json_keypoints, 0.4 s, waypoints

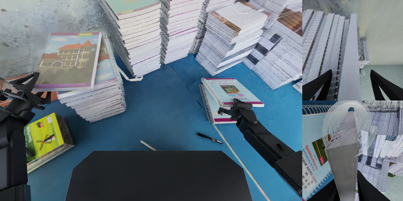R 561 -419 164, 90 -16 -41, 42 1 91, 24. L 518 417 395, 96 -28 1, -1 -1 100, 66. Base. Camera 218 27 784, 49 0 -87, 0 -100 0
{"right": {"points": [453.2, -399.6, 213.0, 551.9, -419.0, 143.9, 570.1, -418.5, 183.7]}, "left": {"points": [402.9, 449.7, 394.5, 517.8, 416.3, 438.1, 518.6, 417.0, 352.6]}, "base": [0.0, 0.0, 0.000]}

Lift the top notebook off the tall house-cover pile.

{"right": {"points": [458.3, -407.2, 199.5, 537.9, -424.5, 100.6, 583.0, -427.7, 178.4]}, "left": {"points": [402.8, 450.1, 392.4, 518.0, 416.7, 403.1, 518.2, 416.9, 383.1]}}
